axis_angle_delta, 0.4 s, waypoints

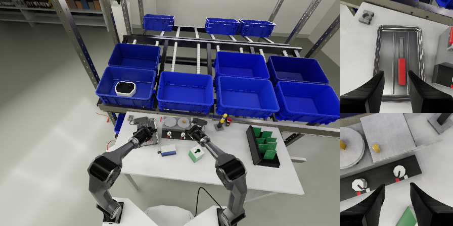R 433 -148 109, 46 -18 -87, -32 -95 2, 39. L 431 191 119, 57 16 -80, 27 -96 0, 38. Camera -57 22 953, 62 1 -79, 6 -100 3

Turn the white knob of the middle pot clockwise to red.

right position: 0.1 1.3 0.5; rotation: 0.04 -0.02 1.00 21.2; gripper: 3.9
left position: 0.0 0.0 0.0; rotation: 0.66 0.03 0.75 0.1; gripper: 3.9
